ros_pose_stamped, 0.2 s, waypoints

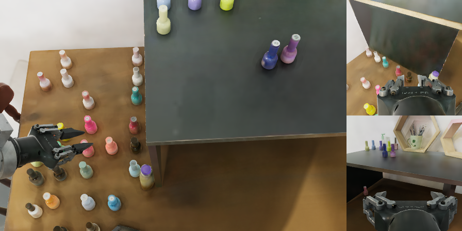R 297 -469 299, 89 36 -28, 38 -93 1, 102. L 443 158 222, 44 -60 -67, -82 -58 -1, 32. Camera 92 -15 986, 46 -2 -89, -5 -100 0
right_pose: {position: {x: 0.2970, y: -0.4693, z: 0.2988}, orientation: {x: -0.785, y: -0.157, z: -0.589, w: 0.110}}
right_gripper: {position: 0.1018}
left_pose: {position: {x: 0.4432, y: 0.1582, z: 0.2222}, orientation: {x: 0.810, y: -0.422, z: 0.364, w: 0.183}}
left_gripper: {position: 0.0323}

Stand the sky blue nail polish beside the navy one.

left_pose: {position: {x: 0.3933, y: 0.1605, z: 0.1822}, orientation: {x: 0.818, y: -0.427, z: 0.341, w: 0.181}}
left_gripper: {position: 0.0325}
